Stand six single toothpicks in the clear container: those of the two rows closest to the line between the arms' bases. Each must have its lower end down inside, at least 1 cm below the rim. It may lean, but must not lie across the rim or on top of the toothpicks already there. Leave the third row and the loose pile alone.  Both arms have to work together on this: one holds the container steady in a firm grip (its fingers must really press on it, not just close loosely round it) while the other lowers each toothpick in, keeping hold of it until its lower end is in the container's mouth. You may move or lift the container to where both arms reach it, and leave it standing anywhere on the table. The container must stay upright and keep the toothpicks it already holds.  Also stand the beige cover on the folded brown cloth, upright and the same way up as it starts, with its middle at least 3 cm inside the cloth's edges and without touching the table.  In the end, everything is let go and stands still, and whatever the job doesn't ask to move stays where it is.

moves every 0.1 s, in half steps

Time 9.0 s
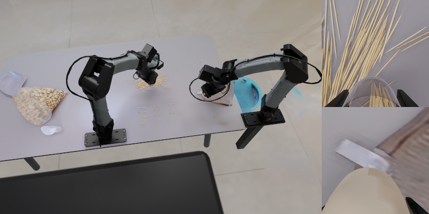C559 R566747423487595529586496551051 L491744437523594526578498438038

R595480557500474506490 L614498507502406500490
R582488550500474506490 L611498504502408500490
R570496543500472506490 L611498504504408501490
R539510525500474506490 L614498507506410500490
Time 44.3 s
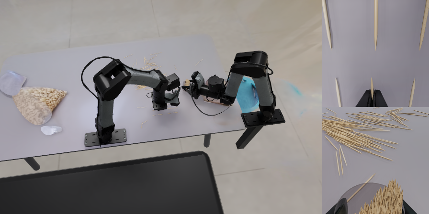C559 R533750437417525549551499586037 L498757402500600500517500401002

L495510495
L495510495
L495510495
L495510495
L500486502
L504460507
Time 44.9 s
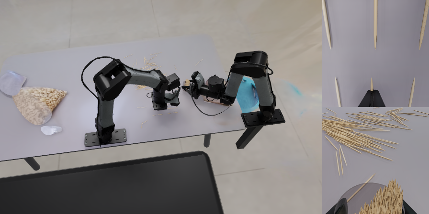C559 R533750437417525549551499586037 L498757401498600498517499401001

L516450519502500486500
L533444533509498463500
L534442536512498452500
L529440532511498449500
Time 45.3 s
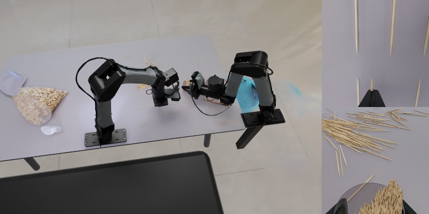C559 R533750437417525549551499586037 L502752406513599504519502402001

L528446528509500451500
L528450528507500450500
L528448528507500450500
L530446528507502448500
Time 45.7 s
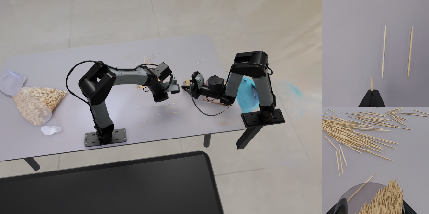C559 R533750437417525549551499586037 L507747412538592511523503403001

L532444529507502448500
L530444526507502448500
L528444526507502448500
L529442524507502448500
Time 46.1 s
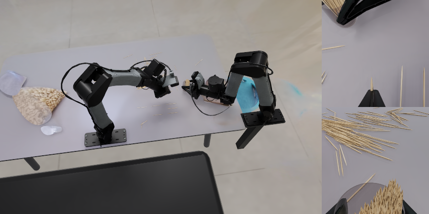C559 R533750437417525549551499586037 L513742419562577518524504403001

L527442523507502448500
L527444523505502450500
L525444523505500450500
L525448523503500449500
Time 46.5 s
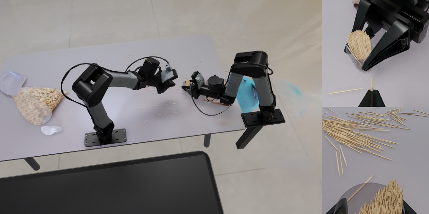C559 R533750437417525549551499586037 L519733426581553526527506404001

L522462518500500452500
L518478517497502456500
L522484518496502458500
L526484521496500458500
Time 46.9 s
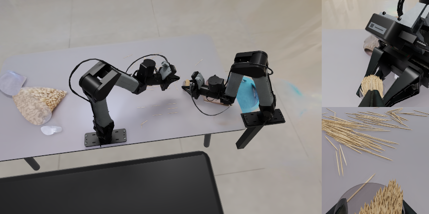C559 R533750437417525549551499586037 L524728430591529529529505404001

L532496519494500457500
L537508518494500457500
L536528511490502473500
L535534509486502488500
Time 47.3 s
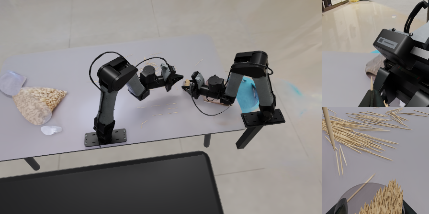C559 R533750437417525549551499586037 L530732433595507530530499405001

L527504509494502492500
L518478511502500492500
L512474511504498493500
L510476509506498493500
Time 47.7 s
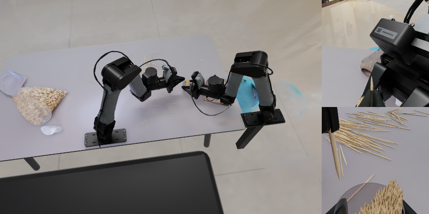C559 R533750437417525549551499586037 L531733433595507529530496405001

L510476509505500495500
L510478509505500495500
L509484506
L503490503
